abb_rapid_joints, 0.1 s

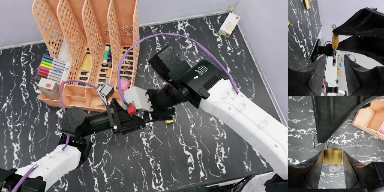R joints 30 102 94 -64 -35 -59, 294 -50 169, -7 62 -79, 100 9 -2, 37. L joints -26 108 42 62 58 -87, 280 -16 156, 11 -99 -5, 2 -5 100, 35. Camera 146 -3 753, 34 -6 -94, -20 -98 -1
T_ROB_R: MoveAbsJ [29.9,102.5,93.7,-63.6,-35.2,-59.3], vmax, fine, tool0;
T_ROB_R: g_MoveTo 36.9;
T_ROB_L: MoveAbsJ [-26.1,108.0,42.2,62.0,57.7,-87.4], vmax, fine, tool0;
T_ROB_L: g_MoveTo 34.6;

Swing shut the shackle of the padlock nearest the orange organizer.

T_ROB_R: g_MoveTo 0.0;
T_ROB_L: MoveAbsJ [-26.1,107.7,42.2,61.9,57.7,-86.9], vmax, fine, tool0;
T_ROB_L: g_MoveTo 0.0;
